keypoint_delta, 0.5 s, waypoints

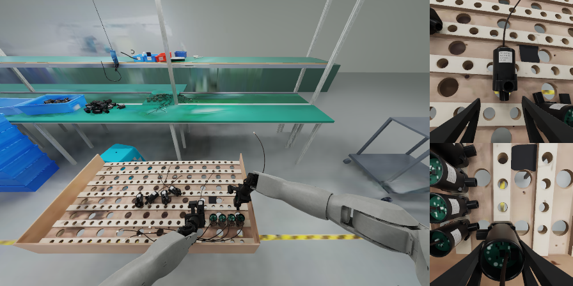R 149 813 433, -31 95 -1, -1 1 100, 44. L -99 845 353, 7 72 69, 99 -13 3, 57. Base. Camera 927, 0 64 77, 100 0 0

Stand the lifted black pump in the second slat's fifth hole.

R498501500501500511501499489 L502504496505500497496501498 B500500500
